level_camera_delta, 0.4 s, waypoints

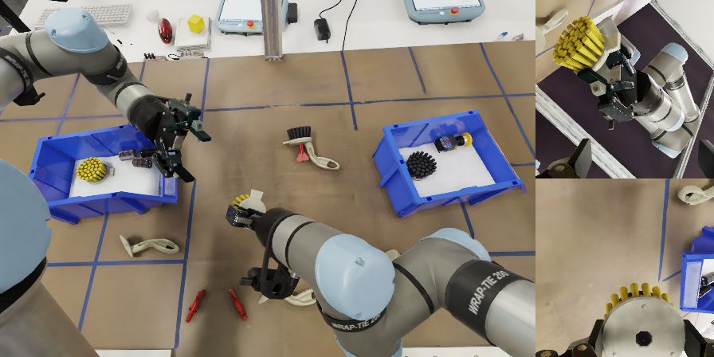R -66 522 157, -48 75 47, -83 -56 4, 67. L -148 415 222, 72 0 -70, 49 -71 51, 89. Camera 687, -5 91 41, 100 6 0

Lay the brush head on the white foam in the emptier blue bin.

R478403509564491542459 L500500500500500500501
